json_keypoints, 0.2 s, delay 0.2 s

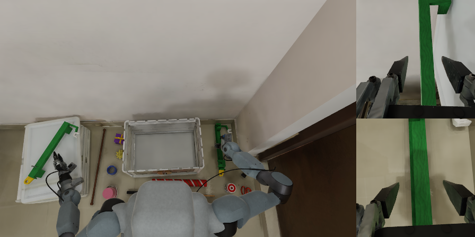R 446 -369 89, 33 -1 -94, -2 -100 0, 69. L 322 713 314, 87 49 -1, -4 3 -100, 50. Camera 65 -25 1568, 37 -1 -93, 0 -100 2
{"right": {"points": [406.0, -367.9, 202.7, 446.5, -324.0, 89.5, 444.7, -413.2, 89.4]}, "left": {"points": [217.1, 653.9, 315.8, 320.3, 714.1, 278.9, 322.9, 711.7, 349.2]}}

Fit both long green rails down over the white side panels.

{"right": {"points": [405.8, -367.9, 202.6, 446.6, -323.3, 89.5, 444.7, -413.7, 89.3]}, "left": {"points": [214.8, 664.9, 309.0, 317.6, 727.5, 275.1, 318.5, 724.7, 345.1]}}
